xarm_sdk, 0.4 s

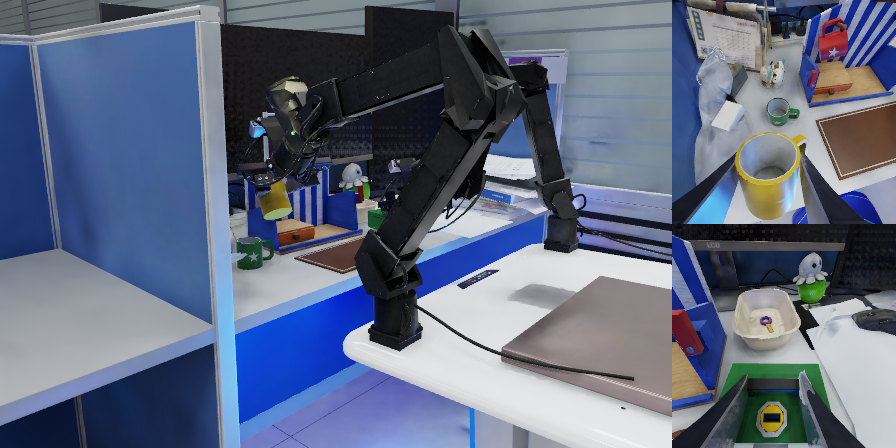R 369 -178 71, 92 -30 -26, -30 -95 3, 44. L 306 261 174, 74 -21 -64, -28 -96 0, 52. Camera -442 910 365, 65 -71 -25, -74 -68 0
right.set_servo_cartesian([368.7, -178.2, 70.9, 174.0, -74.6, -11.9])
right.set_gripper_position(425)
left.set_servo_cartesian([305.6, 261.4, 174.4, 179.9, -50.2, -16.0])
left.set_gripper_position(500)

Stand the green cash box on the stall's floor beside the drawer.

right.set_servo_cartesian([334.7, -130.8, 83.6, 178.2, -75.8, -14.0])
right.set_gripper_position(301)
left.set_servo_cartesian([305.7, 261.4, 174.6, 180.0, -50.2, -16.0])
left.set_gripper_position(377)
